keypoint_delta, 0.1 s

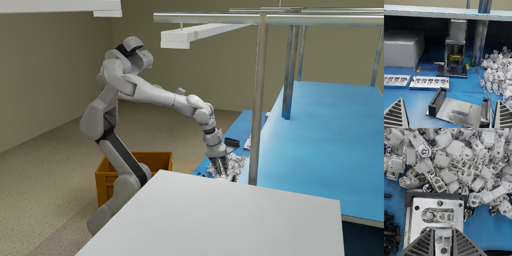R 152 767 1467, 29 95 12, 90 -23 -36, 22. L 57 649 2027, 87 36 -33, -34 -2 -94, 119. Camera 848, 0 34 94, 100 0 0

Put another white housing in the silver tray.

R500500500505499498495501502
